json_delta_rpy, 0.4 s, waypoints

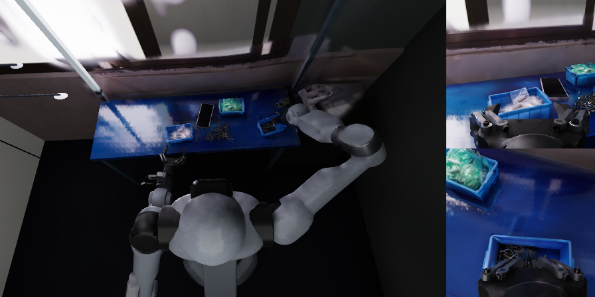R 572 -320 64, 40 18 -90, 41 -91 0, 3. L 416 205 106, 95 -16 -25, -17 -98 -1, 90. Camera -39 -19 1201, 37 -2 -93, -4 -100 0

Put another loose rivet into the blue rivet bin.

{"right": {"position": {"x": 4.9, "y": -19.0, "z": -20.5}, "rotation": {"roll": -0.3, "pitch": 0.1, "yaw": -2.8}, "grip": 0.00}}
